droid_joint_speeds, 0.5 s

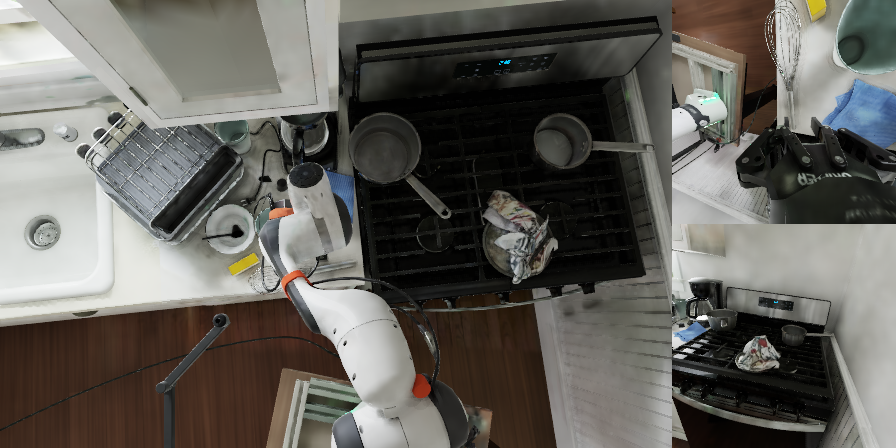R joints 10 9 19 -114 -2 104 105, 434 241 125, -29 -13 -95, 91 27 -31, 45. Camera 292 181 1350, 17 3 -98, 19 -98 0

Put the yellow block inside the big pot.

[0.00, -0.01, 0.00, -0.01, 0.00, 0.02, 0.00, 0.50]
